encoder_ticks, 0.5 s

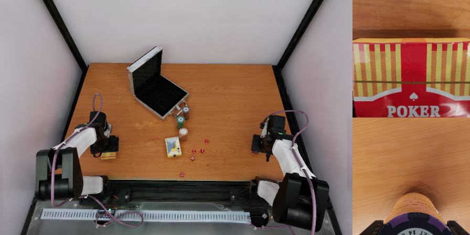R joints -12 62 29 -36 0 0, 217 -354 58, 35 -7 -93, -22 -98 0, 39. L joints 6 76 33 -39 -2 -1, 210 328 27, 15 4 -99, 12 -99 -2, 66. Camera -175 4 934, 52 1 -85, 1 -100 -1
1907,2759,2380,1642,2044,2043,39,2111,2907,2422,1608,2029,2033,66

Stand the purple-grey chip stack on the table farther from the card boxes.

1864,2772,2358,1712,2034,2006,0,2153,2937,2408,1679,2064,2112,24
